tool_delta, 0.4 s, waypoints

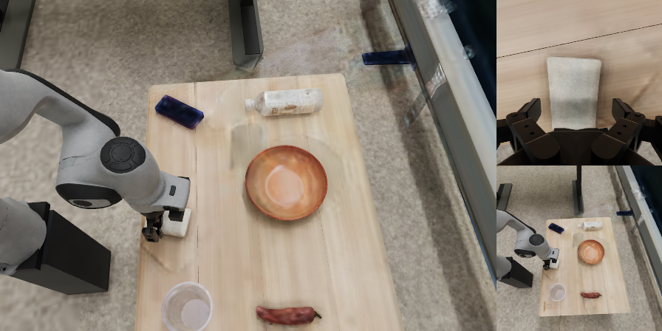R -215 880 300, 0 100 1, -12 1 -99, 85. Camera 931, -1 89 45, 100 1 0

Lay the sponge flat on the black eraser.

R501496538499500504500
